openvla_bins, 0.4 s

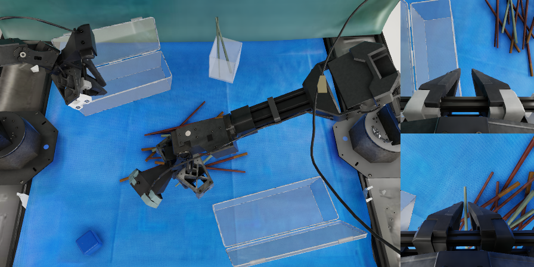R -36 107 777, -1 43 90, -66 -68 32, 2. L -241 -114 773, 53 23 82, 24 88 -40, 18. Camera 798, 1 -42 -91

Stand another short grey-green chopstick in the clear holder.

128 126 124 128 128 128 0 128 128 128 128 128 128 82
